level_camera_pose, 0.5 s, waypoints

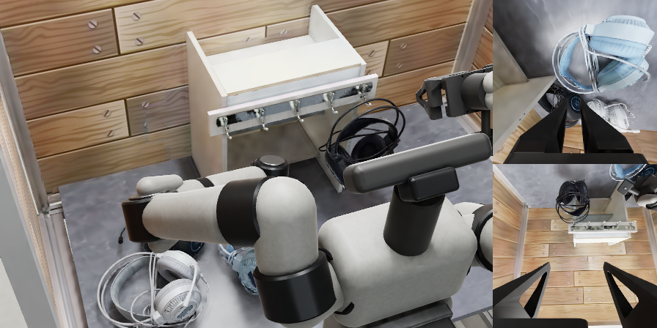R 341 697 874, -28 60 75, -94 -1 -34, 89. L 5 1074 926, -15 97 18, 10 19 -98, 20. Camera 1235, 0 71 71, 100 0 0
R585674469472560575406499466089 L501768481485597518510519402020

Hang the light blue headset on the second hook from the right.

L506789502484596521502522402021
